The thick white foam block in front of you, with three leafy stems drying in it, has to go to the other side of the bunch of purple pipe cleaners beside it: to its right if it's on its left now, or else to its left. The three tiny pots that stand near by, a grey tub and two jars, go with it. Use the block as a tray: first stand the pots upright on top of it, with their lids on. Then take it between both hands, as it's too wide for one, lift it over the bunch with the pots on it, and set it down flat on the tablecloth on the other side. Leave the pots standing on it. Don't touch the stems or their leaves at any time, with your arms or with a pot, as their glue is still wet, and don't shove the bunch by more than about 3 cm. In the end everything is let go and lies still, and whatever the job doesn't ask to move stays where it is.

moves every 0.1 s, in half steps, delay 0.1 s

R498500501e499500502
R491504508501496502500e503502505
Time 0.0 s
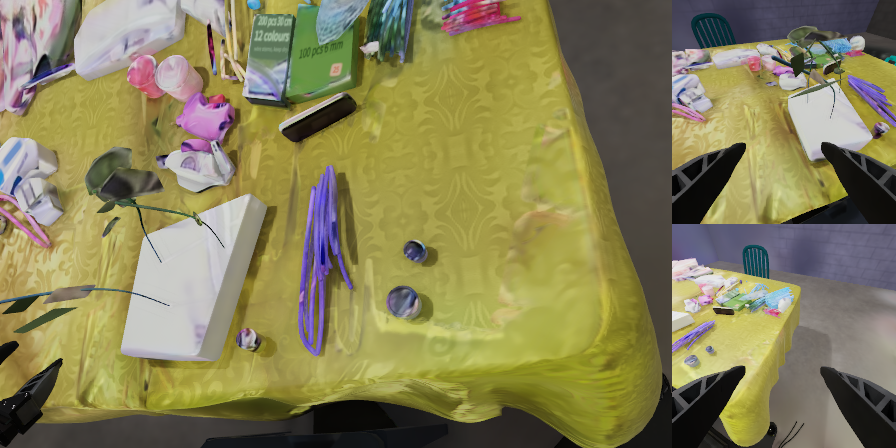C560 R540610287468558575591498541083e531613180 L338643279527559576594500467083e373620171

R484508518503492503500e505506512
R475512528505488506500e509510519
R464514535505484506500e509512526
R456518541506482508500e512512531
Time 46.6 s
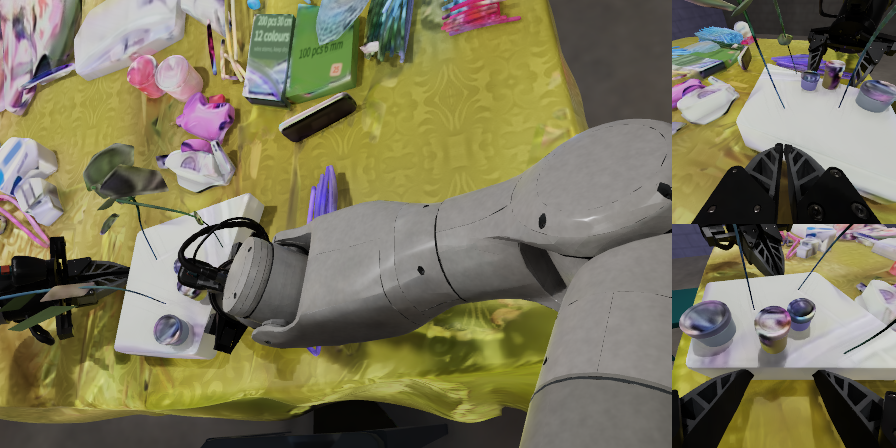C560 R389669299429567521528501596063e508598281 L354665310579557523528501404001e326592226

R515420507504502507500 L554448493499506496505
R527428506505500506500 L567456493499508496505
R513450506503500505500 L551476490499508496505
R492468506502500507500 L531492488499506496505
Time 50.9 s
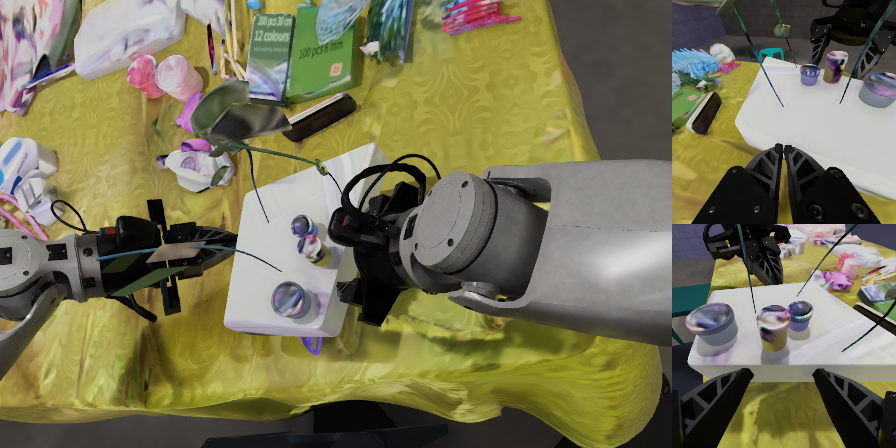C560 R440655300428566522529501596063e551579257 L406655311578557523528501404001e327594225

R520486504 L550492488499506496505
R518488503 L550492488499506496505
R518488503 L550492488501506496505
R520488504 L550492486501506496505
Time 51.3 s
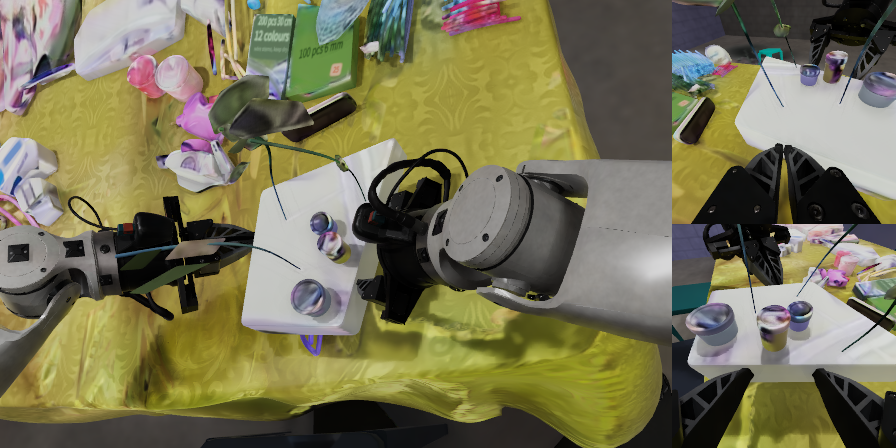C560 R446655301428566522529501596063e554577253 L411655311578558523528501404001e328597227

R520488504 L550492486499506496505
R519488506 L550492486499506496505
R519488506 L552490488499506496505
R522488504 L552490487499506496505
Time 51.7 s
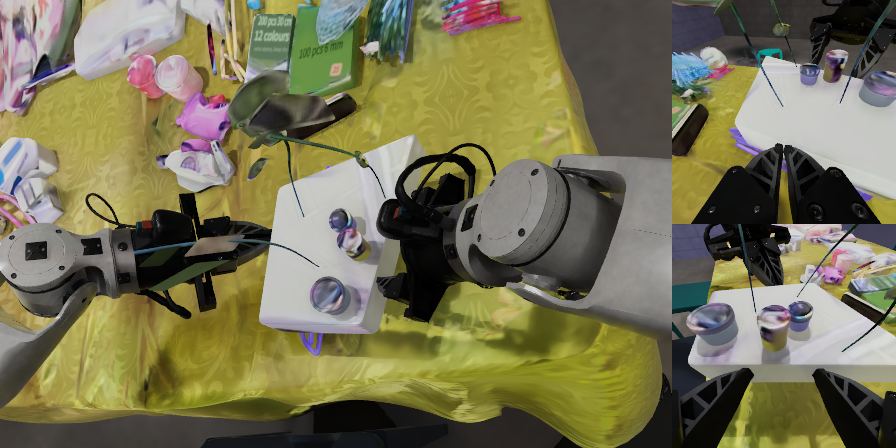C560 R452655301428566522529501596063e557576249 L417655311578558523528501404001e330600228

R520488504 L550490486500506494505e515526505
R520490504 L550490486500506494505e518528503
R520490504 L548490485499504496505
R519488506 L550490486499504496505
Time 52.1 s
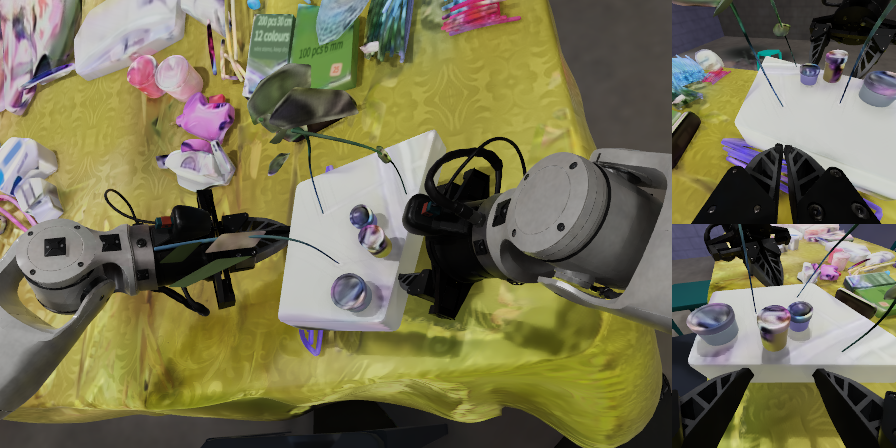C560 R458655301428566522530500596063e559574244 L423655312578557523528501404001e332604230

R520490504 L550490486499506496505
R520490504503498503500 L550490486499506496505
R520488504 L550488486499506496505
R520488504 L548488485499506496505
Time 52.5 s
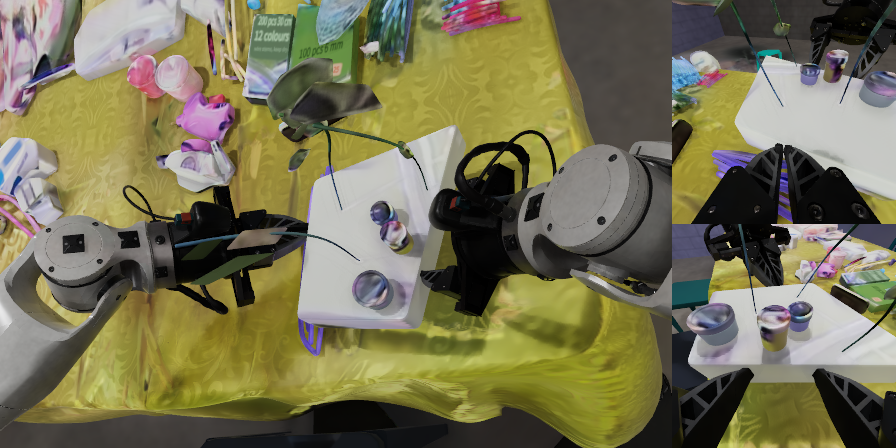C560 R464655301428566522529500596063e560573240 L429655312578558523528501404001e335607231

R515490505 L546488485501506496505
R513490504 L544490484501506496505
R513490504 L544490486500506494505
R515492505 L544490486500506494505
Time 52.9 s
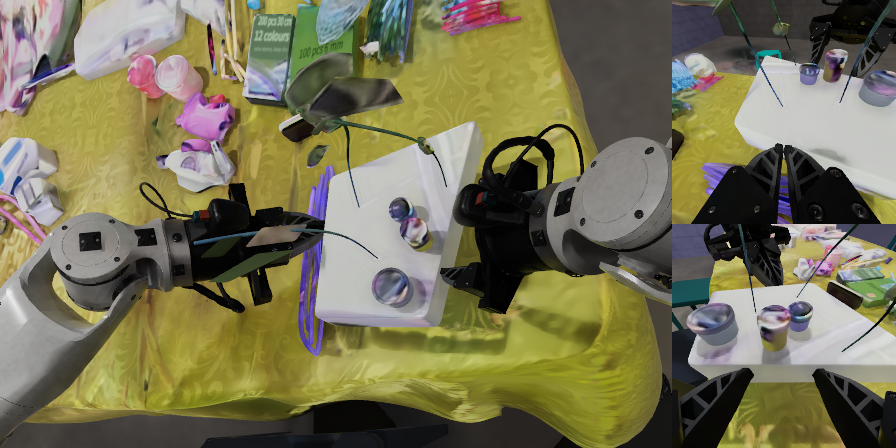C560 R470655301428566522529500596063e561572237 L435655312578558524528501404001e337610233

R513494504 L544496486499506496505
R511496503 L542498486499504496505
R510500503 L540502485497504495505
R508504502 L539506483497506495505
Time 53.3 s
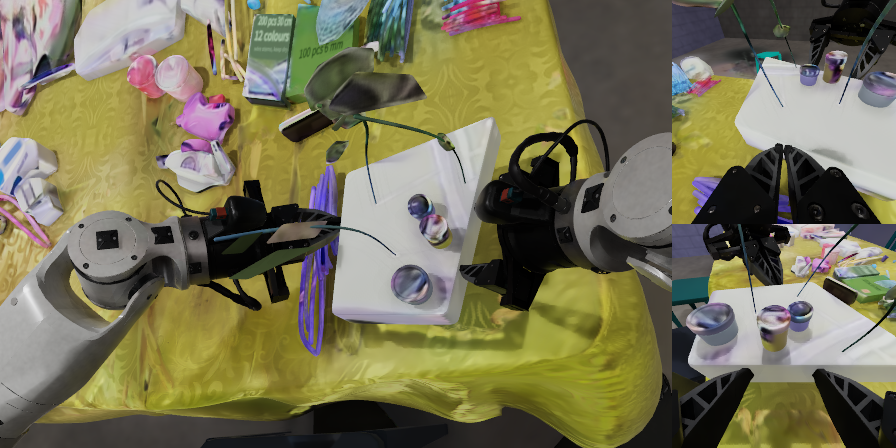C560 R474656302428566522529500596063e562572235 L439656312579557524528502404001e340612235

R506508502 L534510483499506496505
R503510503 L532510485499506496505
R497504503 L528504483497506497505
R493502502 L526504485497504497505e515516498
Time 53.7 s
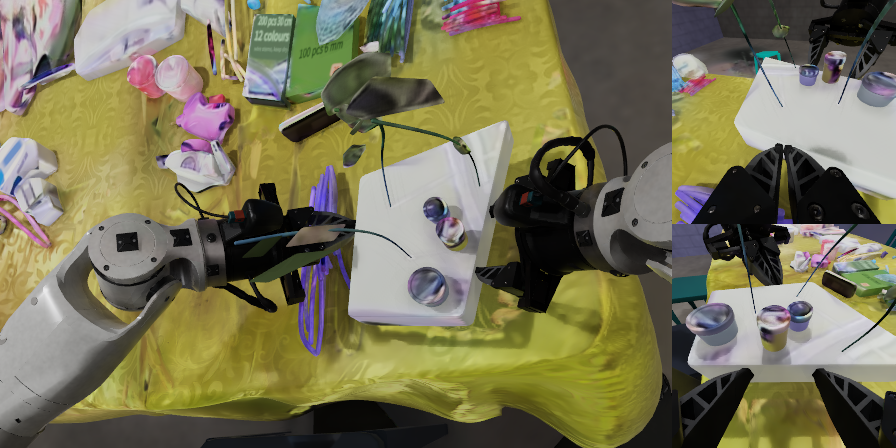C560 R477659302428566522529500596063e562572235 L442659312579557523528501404001e342614235

R493504502 L525508487499504496505e516518496
R493504502 L524508484497506495505
R493502502 L522504484499506496505
R493504502 L524504484499506496505
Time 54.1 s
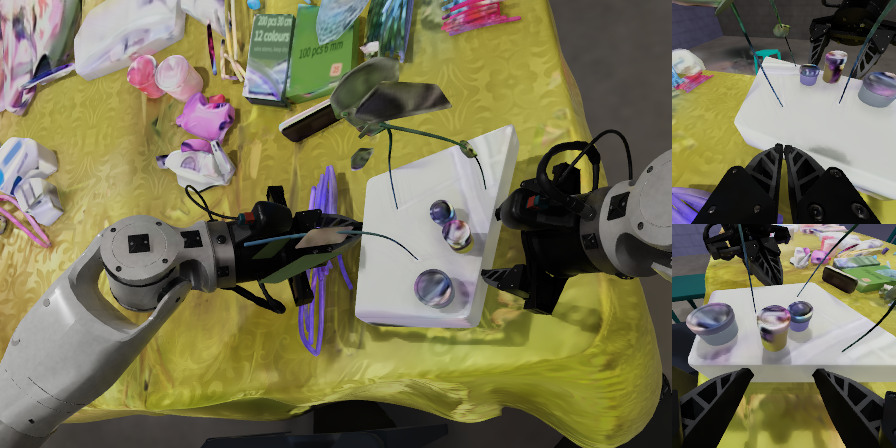C560 R478662302428566522529500596063e561573236 L444661312578557524528501404001e344616235

R493506502 L524506484499504496505
R491500503 L521502486499504496505
R491498503 L521502486497506495505
R491500503 L521502486497506495505
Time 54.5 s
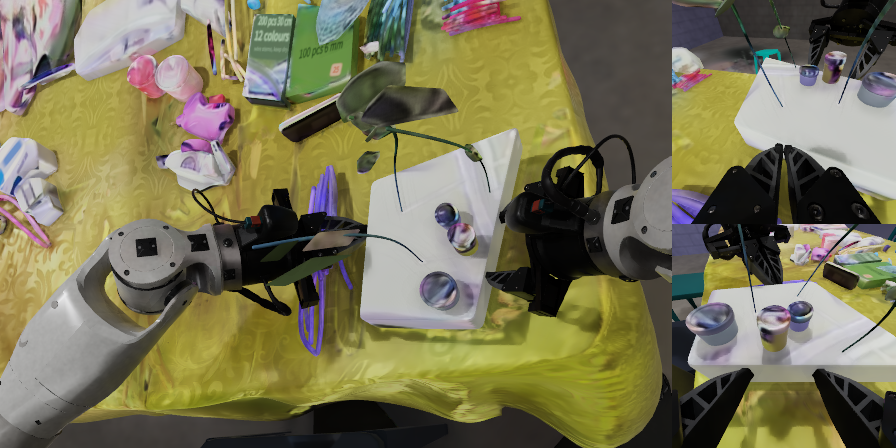C560 R479664302428566522529500596063e561573237 L444664312579557524528501404001e344617235

R491500502 L521502486499506496505
R491500503 L521500486499504496505
R491500503 L519500485499504498505
R489498503 L519500485499504498505
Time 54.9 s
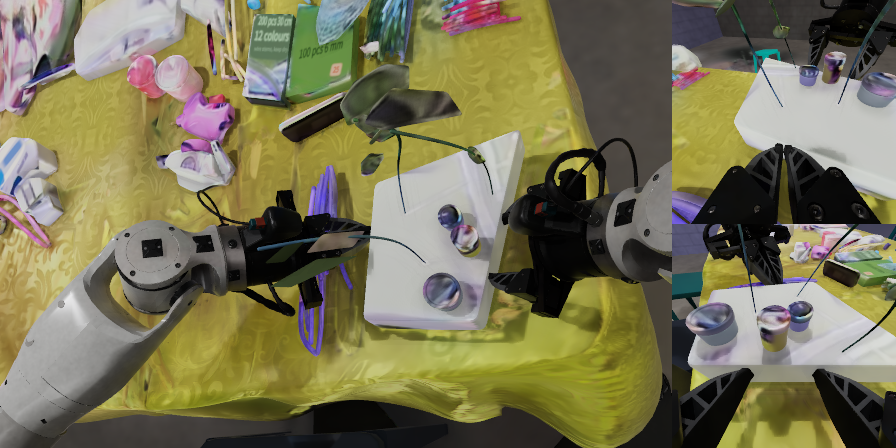C560 R480666302428566522529500596063e561574237 L445665312579557524528501404001e345617235

R489496503 L519498485499506496505
R489494503 L519498485499506496505
R489496503 L519500485497504495505
R489496503 L519498485497504495505
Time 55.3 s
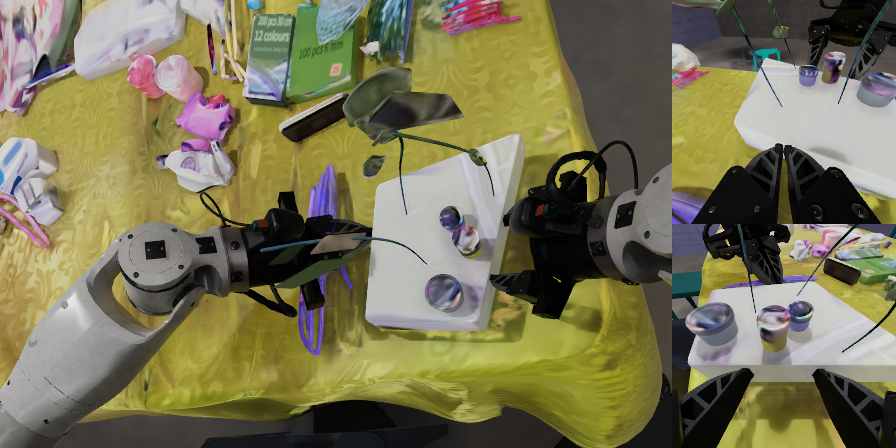C560 R480667302428566522529500596063e561574238 L445666312579557523528501404001e345618235

R489496503 L519498485499504496505
R489496503 L519498487499504496505
R489496503 L519500485499506498505
R489496503 L519498485499506498505
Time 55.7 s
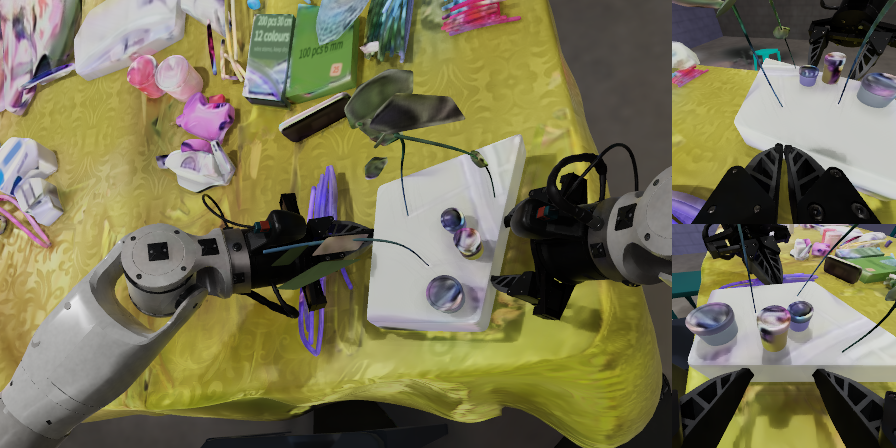C560 R480668301428566522529500596063e561574238 L445667312579557524528501404001e346618235

R489496503 L519496487499504496505
R489496503 L519498487499504496505
R489496503 L519498487497504495505
R489496503 L519498487497504495505
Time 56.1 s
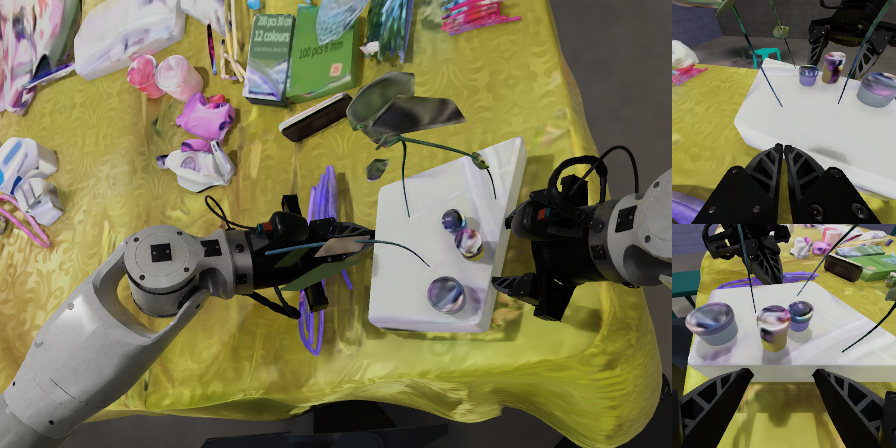C560 R480669301428566522529500596063e560575239 L445668312579557524528501404001e346618235

R489494503 L519496487499506496505
R489494503 L519496485499506496505
R489492503 L517494484499504498505
R487492502 L517494486499504498505
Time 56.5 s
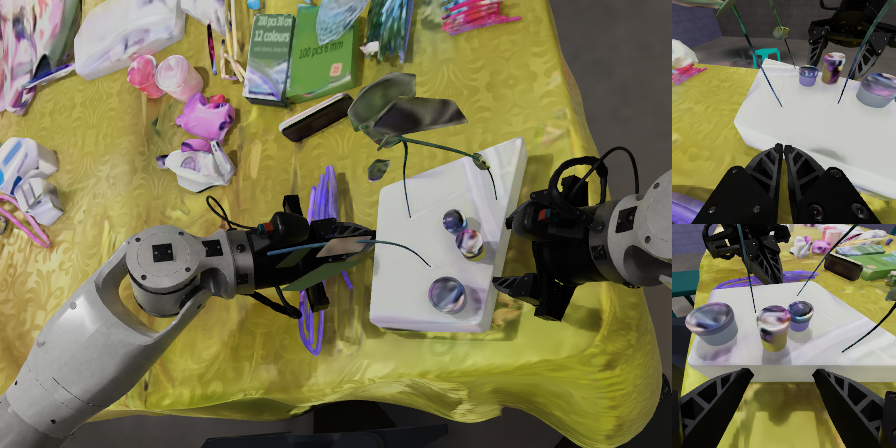C560 R480670302428566522529500596063e560575239 L445669312579557523528501404001e346618235

R487490502 L517494486499504496505
R487490502 L517494486499506496505
R487490502 L517494486499506498505
R487490502 L517494486499504498505
